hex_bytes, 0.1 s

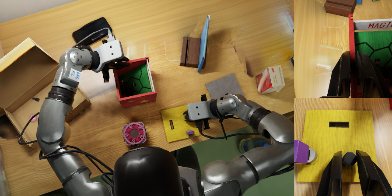R 130 917 116, -70 70 -14, -22 -2 98, 15. L -62 807 265, 75 64 17, 21 2 -98, 7. Camera 942, 0 98 19, 100 0 0

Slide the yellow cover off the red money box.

8037FB7FD8008008008318097FF7FB800800800FFF
